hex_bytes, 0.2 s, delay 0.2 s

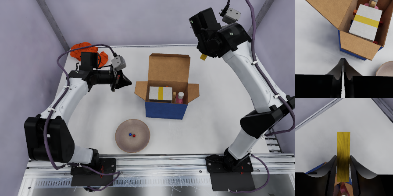R 239 511 532, 42 53 74, 83 12 -55, 22. L -94 646 457, 89 37 26, 29 -2 -96, 0. Camera 855, -2 86 50, 100 2 0

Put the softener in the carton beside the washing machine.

7D773B6D59097BB79FFFF77B86B8057B67B975AFFF
